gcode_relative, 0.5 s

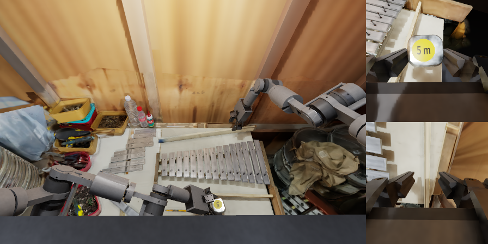R 725 -307 100, 8 10 -99, 98 15 9, 49. L 267 -155 114, -2 -66 -75, -98 -13 13, 62. Base. Camera 107 1 970, 59 0 -80, 0 -100 0

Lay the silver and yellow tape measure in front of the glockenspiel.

T2 G91 G1 X-12.3 Y-22.0 Z-19.1 A2.4 B-7.2 C-8.2 S21.3
